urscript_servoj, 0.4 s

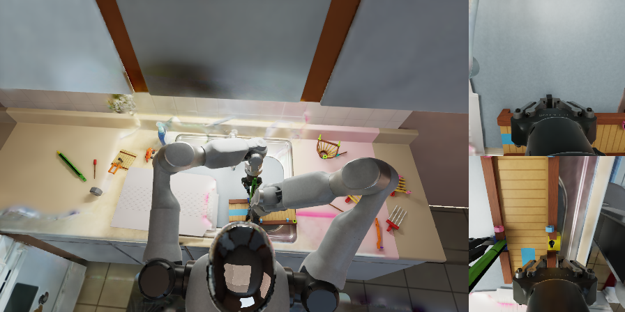R joints -117 -71 67 126 -90 25 11, 289 -30 43, -3 25 -97, -100 -9 1, 19. L joints 144 83 -85 -75 155 26 -67, 435 -42 21, -20 -1 -98, 10 -99 -1, 12. Camera -95 11 1228, 52 3 -85, 6 -100 1
servoj([-2.0455, -1.2417, 1.1707, 2.2065, -1.5652, 0.4385, 0.1945]) # right
rq_move(206) # right
servoj([2.5118, 1.4498, -1.4843, -1.3057, 2.7006, 0.4562, -1.1647]) # left
rq_move(226) # left

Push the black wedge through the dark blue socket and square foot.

servoj([-2.0461, -1.2415, 1.1720, 2.2080, -1.5642, 0.4415, 0.1921]) # right
rq_move(255) # right
servoj([2.5113, 1.4491, -1.4846, -1.3092, 2.6997, 0.4545, -1.1648]) # left
rq_move(180) # left
